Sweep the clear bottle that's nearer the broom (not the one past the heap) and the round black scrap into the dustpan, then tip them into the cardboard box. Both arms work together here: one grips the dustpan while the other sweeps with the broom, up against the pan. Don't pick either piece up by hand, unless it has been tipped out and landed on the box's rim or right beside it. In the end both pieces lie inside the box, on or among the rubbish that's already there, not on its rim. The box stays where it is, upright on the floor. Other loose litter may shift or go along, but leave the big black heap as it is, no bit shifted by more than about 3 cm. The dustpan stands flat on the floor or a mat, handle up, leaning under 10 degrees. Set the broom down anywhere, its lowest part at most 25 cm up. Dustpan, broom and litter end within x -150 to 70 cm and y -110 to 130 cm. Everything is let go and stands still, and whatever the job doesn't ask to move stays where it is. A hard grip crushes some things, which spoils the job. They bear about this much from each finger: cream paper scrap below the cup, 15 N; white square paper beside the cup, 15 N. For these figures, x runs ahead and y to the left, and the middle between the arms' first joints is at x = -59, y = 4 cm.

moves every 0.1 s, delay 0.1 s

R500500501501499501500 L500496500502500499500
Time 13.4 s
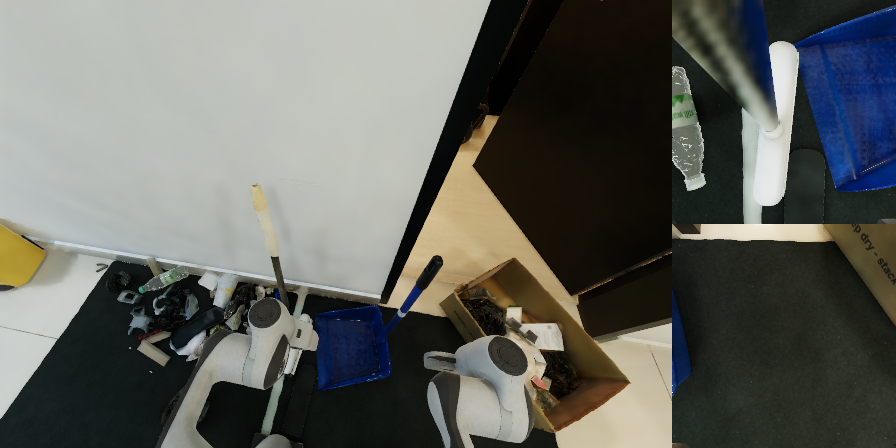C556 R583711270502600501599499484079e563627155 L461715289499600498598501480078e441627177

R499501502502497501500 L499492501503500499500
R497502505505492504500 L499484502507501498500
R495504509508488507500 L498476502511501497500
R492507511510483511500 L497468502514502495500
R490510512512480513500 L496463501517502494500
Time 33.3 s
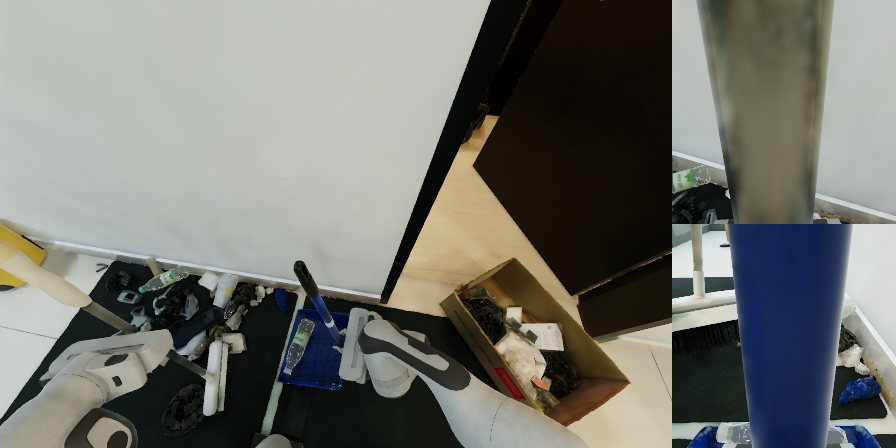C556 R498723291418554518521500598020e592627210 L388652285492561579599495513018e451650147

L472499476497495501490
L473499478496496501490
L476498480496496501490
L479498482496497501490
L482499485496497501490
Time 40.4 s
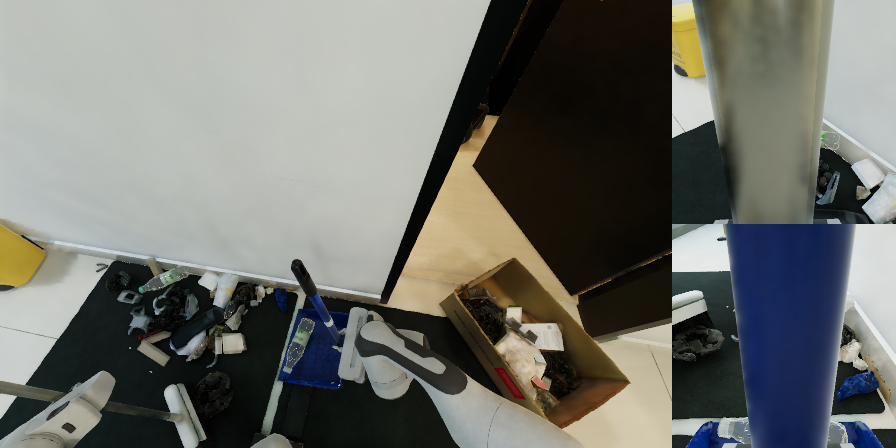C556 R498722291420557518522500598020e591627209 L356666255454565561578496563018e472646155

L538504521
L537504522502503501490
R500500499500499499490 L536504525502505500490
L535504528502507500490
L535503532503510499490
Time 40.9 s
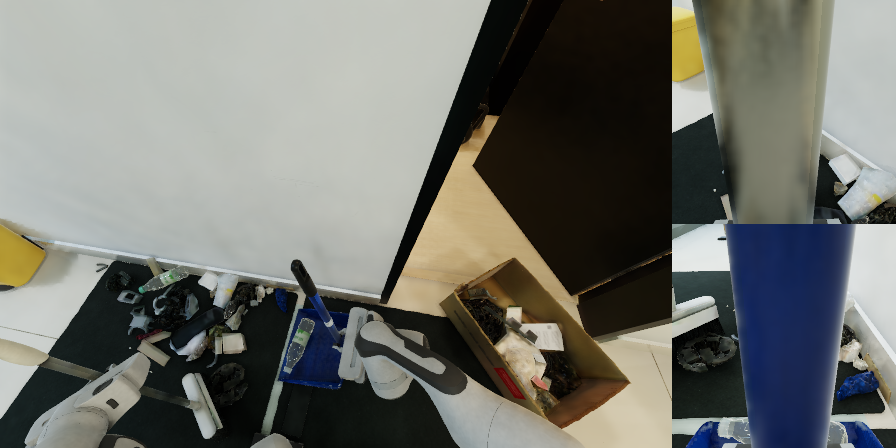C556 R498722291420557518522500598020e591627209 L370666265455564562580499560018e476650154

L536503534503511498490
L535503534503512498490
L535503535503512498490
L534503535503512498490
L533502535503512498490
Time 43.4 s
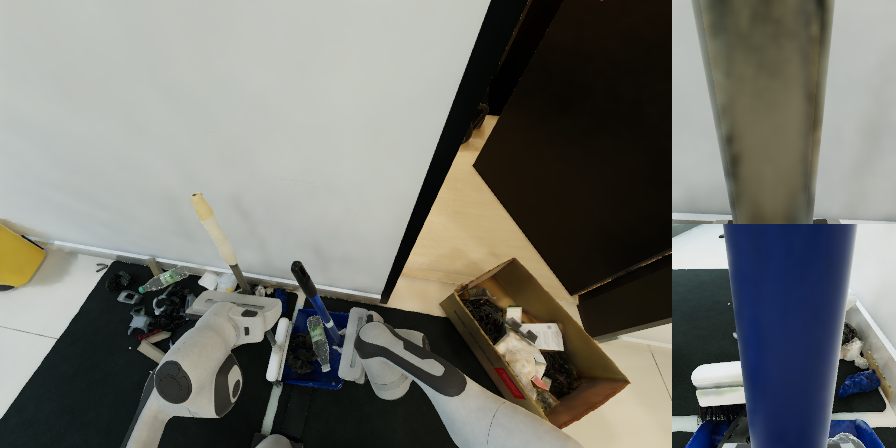C556 R498722291420558517521500598020e591627209 L444668312513563576599497485018e433639159

L509501516501505499490
L507501515501504499490
L506501514501504499490
L505501513501503499490
L504501513501503499490
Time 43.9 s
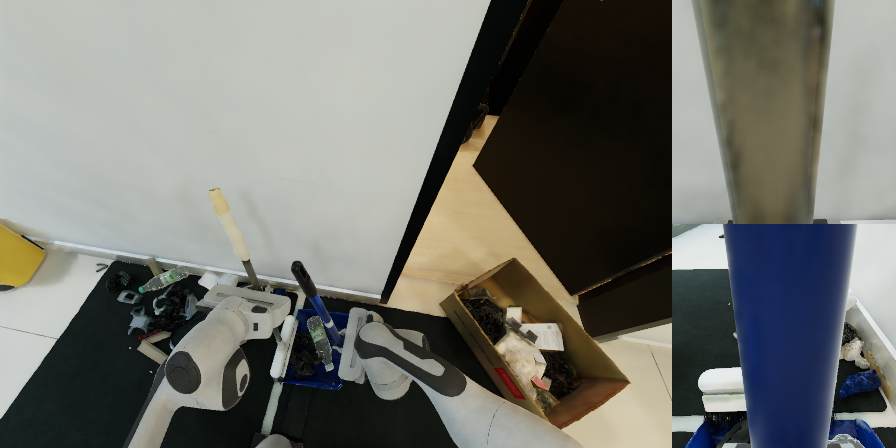C556 R498723290420558517521500598020e591627209 L450668315517564575598498480018e431637162

L504501513501503498490
L504502513501503498490
L501501512500502498490
L498501511
L495501510
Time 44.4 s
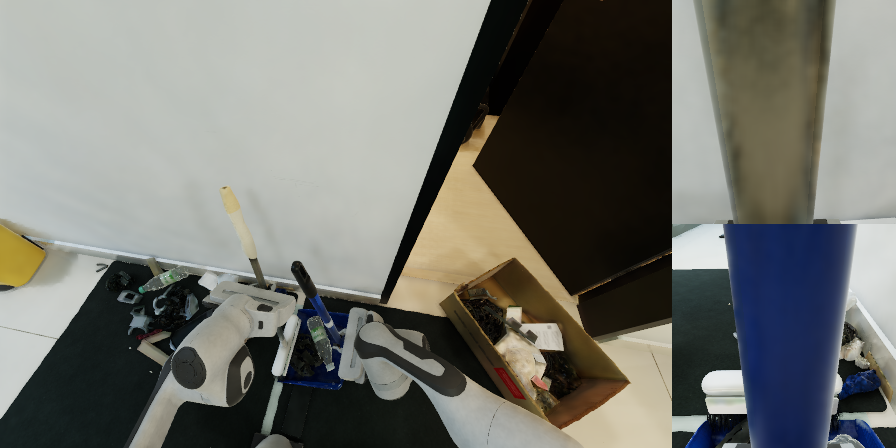C556 R498723290420558517521500598020e591627209 L453668316519564575597498476018e430636164

L495501509
L495501508
L496501508
L497500506
L499500504
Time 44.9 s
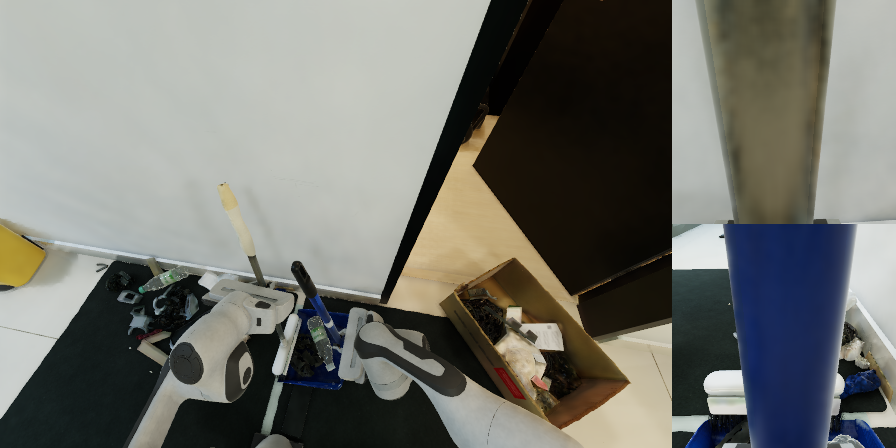C556 R498723290420558517521500598020e591627209 L452669318521564574597496476018e430635166

hold
hold
hold
L500499498
L500500498
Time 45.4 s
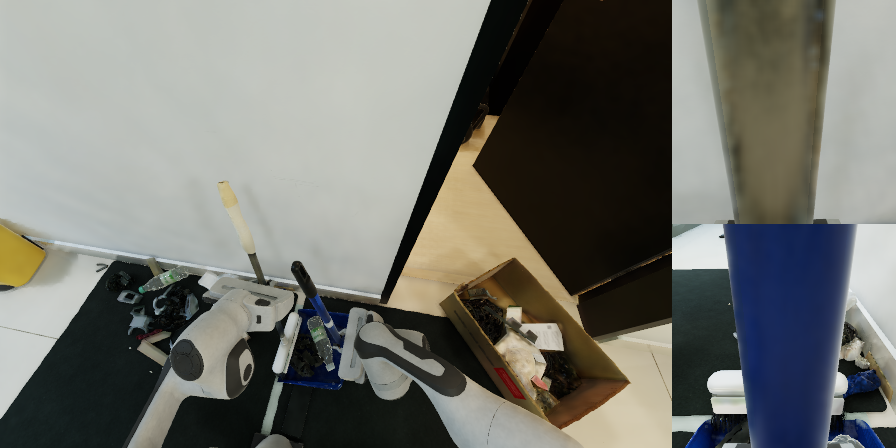C556 R498723290420558517521500598020e591627209 L452668319521563575597496476018e430634167

L500500498
L500500498
L500500498
L500500498
L500500498
L500500498
L500500498
L500500498
L500501498
L500501498
L500501498
L500502498
L500502498
R500499501 L498494499
R501498501 L496486500
R502495501 L492471500
R503493500 L489458502
R503492500 L488459503
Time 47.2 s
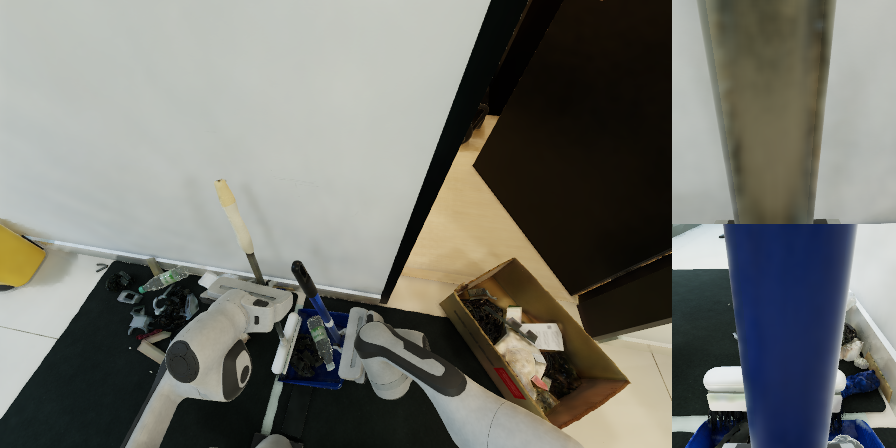C556 R498722291420558518521500598020e591627209 L452665318522563574597496475018e430635166

R507492500 L478463497500495501490
R510493500500499502490 L468470491500492502490
R509495499499499503490 L471480491499492502490
R512498498499498505490 L468489485499490503490
R514501498499497506490 L466496480499488503490
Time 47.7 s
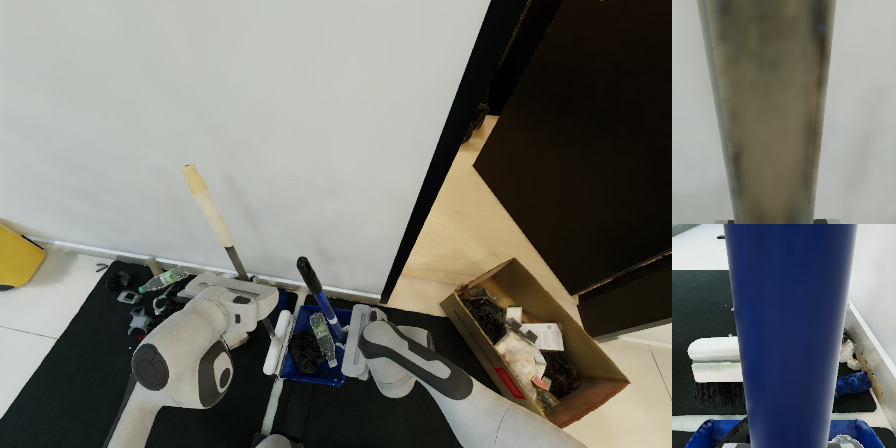C556 R500720293420557518522499598020e592627208 L445653315519563576598495479018e432638161

R516504499500496506490 L462500476499485503490
R519506499501496507490 L459504472500484503490
R520507500501496508490 L458506469500483503490
R519507500502495508490 L459507468500483503490
R523505498502495509490 L460507467500483503490
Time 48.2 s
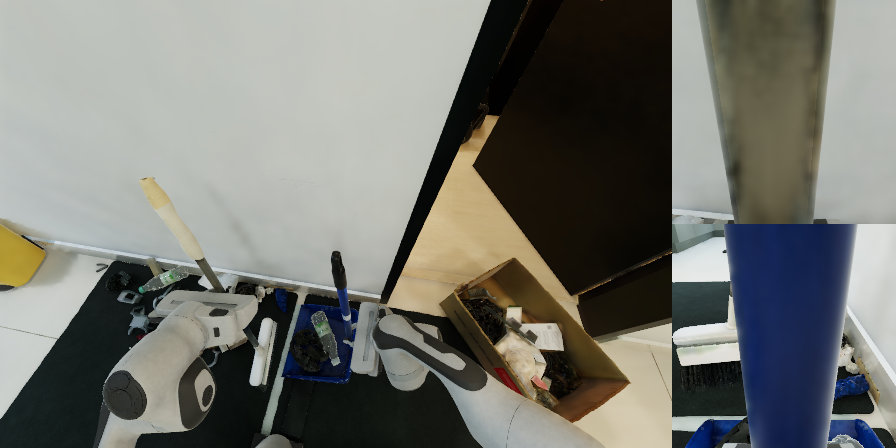C556 R506722295416552516520501598020e597628208 L431653307506563577600498494018e439643153

R526502497502495510490 L460507467500483503490
R521500495502496509490 L470506475500487502490
R526494489502497509490 L480509482500490502490
R531488483502497509490 L488512489499492501490
R530486480502498508490 L492513494499494501490
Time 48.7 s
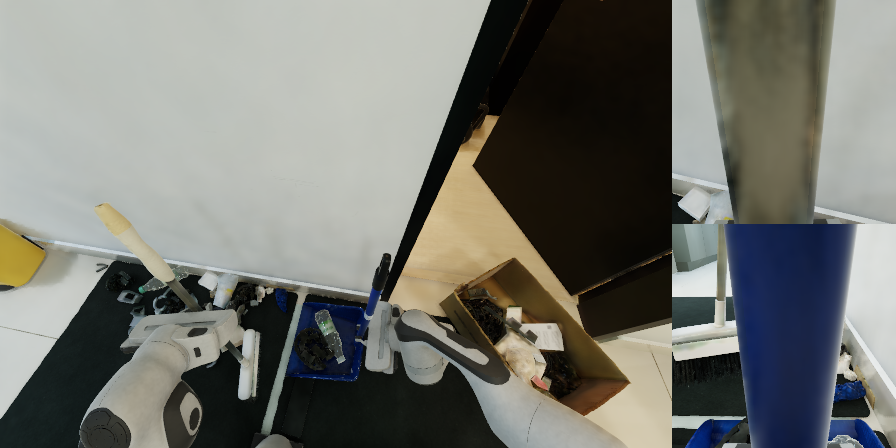C556 R516722296412544515517501599020e604631206 L419655297494563578600500507018e448650146

R533481477501499508490 L495517497499495501490
R534478475501500507490 L496519498500495501490
R535475473500500507490 L496522499501496501490
R527479476500501506490 L496518500501496501490
R528479476500502505490 L496516500502496502490
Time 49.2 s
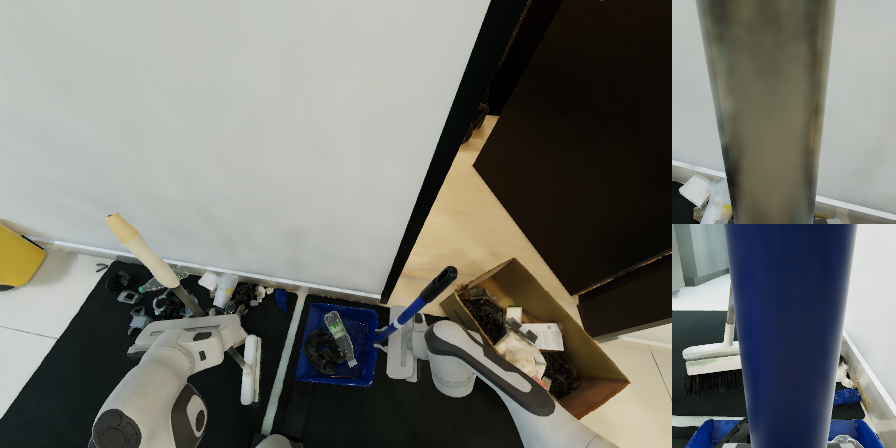C556 R530716291409538516517500599020e612633191 L420661296494564576600499509018e449651145

R529479475499502504490 L495514500502496502490
R533478474499502503490 L494513501502496502490
R527481477499502503490 L494511500502496501490
R528480477499503503490 L494509500502496501490
R529480477499503502490 L494507500502496501490
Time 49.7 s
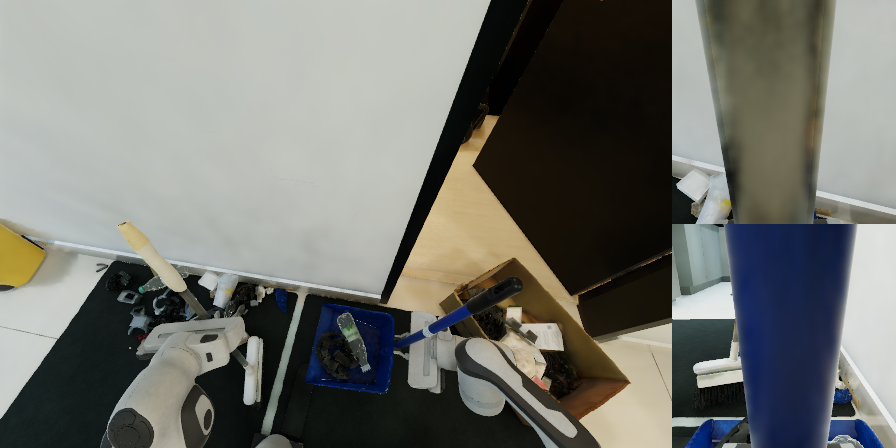C556 R543709285409536519520500598020e615637174 L420667296493564576600499509018e450652145

R532478476499504502490 L494507500502496501490
R526481479499503502490 L494505500502497501490
R527481478499503502490 L493504501502497501490
R528481477499503502490 L493503501502497501490
R532479477499504501490 L493503501502497502490
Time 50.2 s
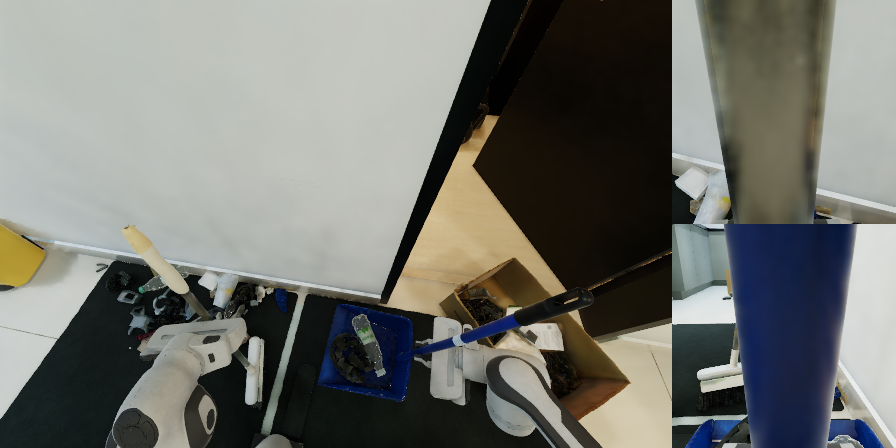C556 R556703280409535524525500597020e613640158 L420669296493564576600499510018e450652145

R526482480499504501490e484512461 L494502501502497502490
R527481480499504502490 L494502501501497502490
R527481480499503501490 L494502501501497502490
R531480479498504501490 L494502501501497502490
R526481483499503501490 L494502501501497502490
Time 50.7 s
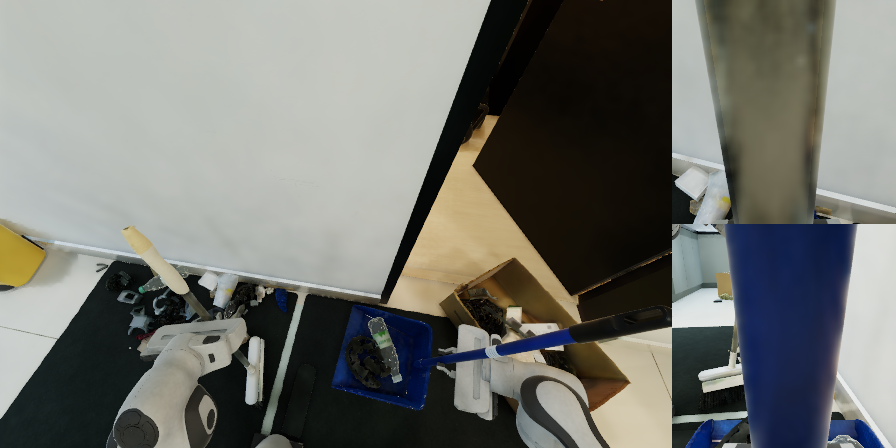C556 R569697274411535528530500595020e607644145 L420670296493564576600499510018e450652145

R528479483499503501490 L494502501501497502540
R530478483499503501490 L494502500501497502540
R534477482498504501490 L495502500501498501540
R528480485499503501490 L497503500500499500534
R530480485499504501490 L500503500500499499516
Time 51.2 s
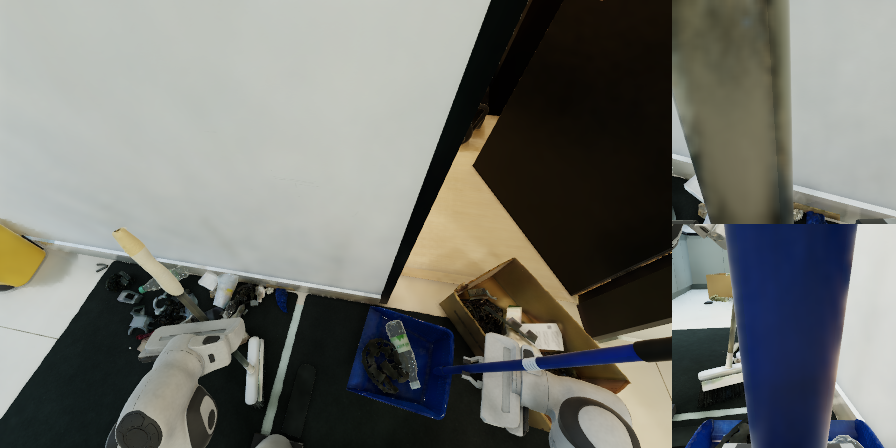C556 R582690268412535533535499594020e601647137 L418669296490563577599501512065e451652145

R531480484499503502490 L501502501500500499508
R535479483498504502490
R529482486498503502490
R531481485499503502490 L501500500
R532480485499503502490 L501499500
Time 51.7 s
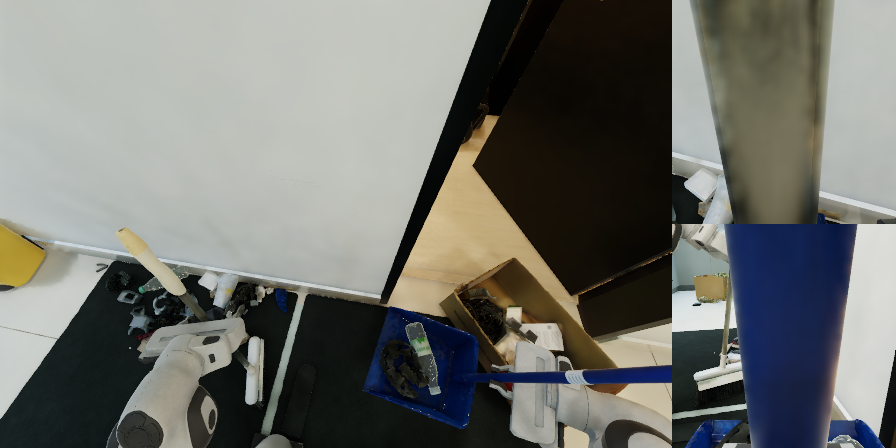C556 R594683263414535538540499592020e597649132 L418670296490563577599501513078e451652145

R536478484499504502490
R529482486499503502490
R531483486498504501490 L501495495
R533484486498504501490 L502491490
R538483486498505501490 L503487485e498519486
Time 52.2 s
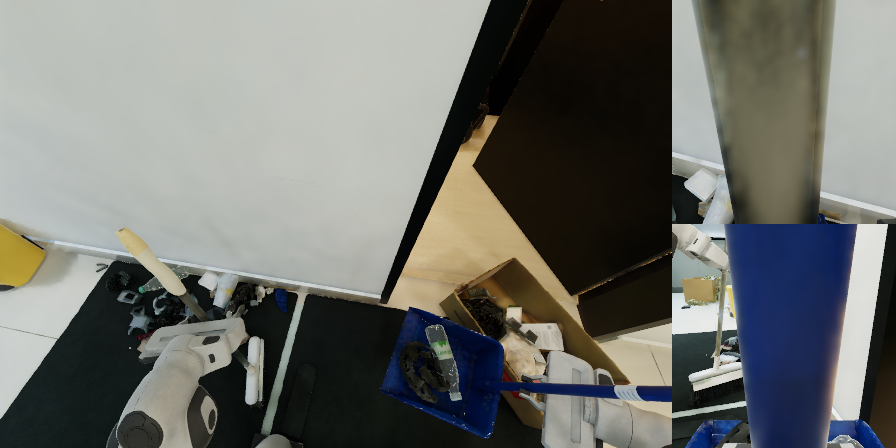C556 R607677258417535543545499589020e595650130 L418670296490563577599501513078e451652144

R531486489498504501490 L503488485e498519486
R534489490498505501490 L504482478
R536491491497506500490 L506477472
R541493491497508500490 L508472467
R534494493497507500490 L507475471
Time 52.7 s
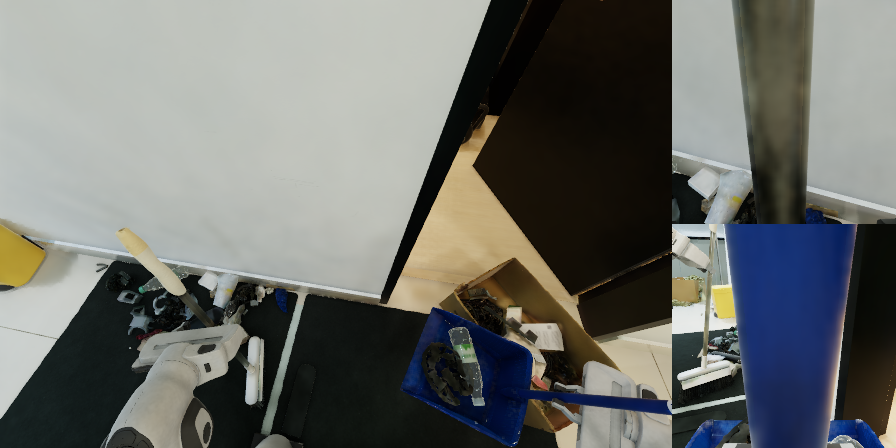C556 R621672254421535549552499585020e595651129 L419665291490562577599500513078e451659140

R536495494496507500490 L514478473499503500500
R538496494496507500490 L521482475498504500500
R543496494495508499490 L528483476498506500500
R536497496496507499490 L527485480499506500500
R537496497496507499490e508495509 L536487484499508499500
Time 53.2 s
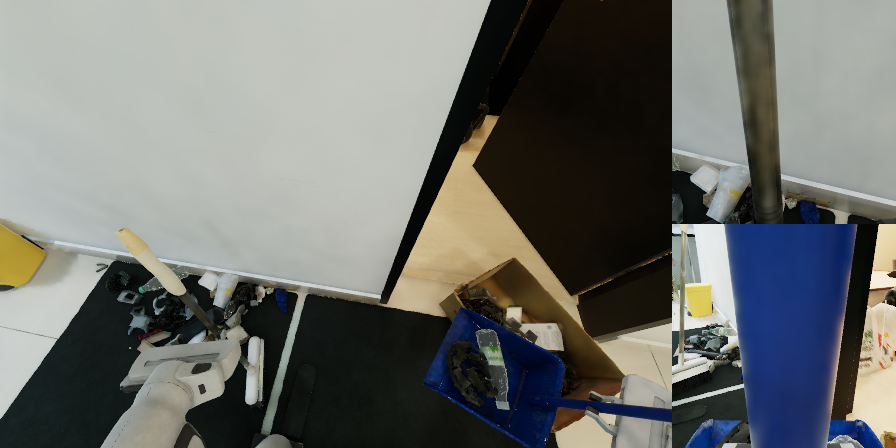C556 R637671250427537558562499578020e595650130 L423659282491562578599501510078e451669134

R538496497496508499490e510495510 L543491486499510498500
R543495497496509499490 L551492487499512498500
R536495500496507500490 L544494489499511498500
R538495502496507500490 L541495489499512498500
R540495503496507500490 L539496489499513498500
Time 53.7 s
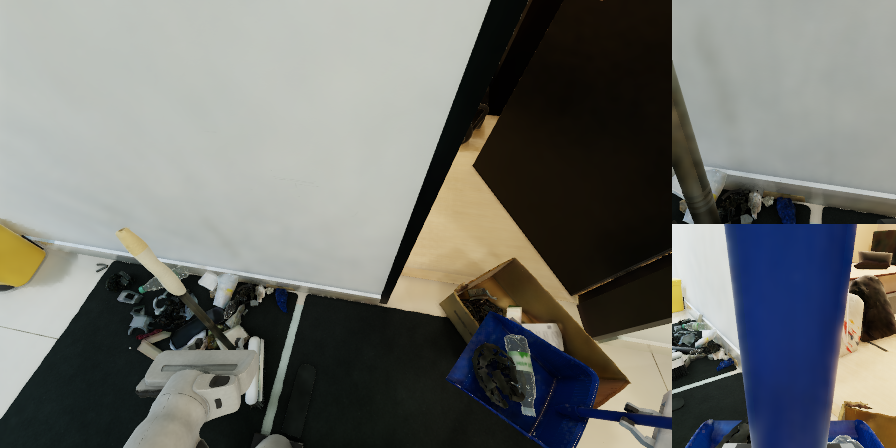C556 R651670245435540565571500571020e596649132 L435656279499562578600502500078e446676132

R545494502496508499490 L540496489499515498500
R538494503497507499490 L534497490499513498500
R539494503497508499490 L529497490499515499500
R541494503496509499490 L526496491499517499500
R547494502496510498490 L524496491499519499500
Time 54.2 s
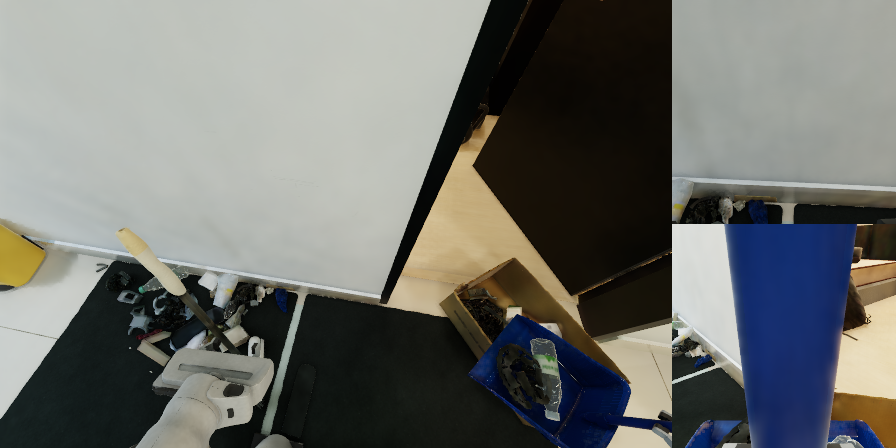C556 R666669242442542570578501563020e599648134 L446656278509562578599501487078e438678131

R540494505497508498490e517499513 L520496492498517499500
R541493505497509498490e519500513 L519495492498518499500e479501503
R543493505497509498490 L519493491498519499500e478499504
R546492504497510498490 L519492491499520499500
R541493505498509499490 L517492492499518500500
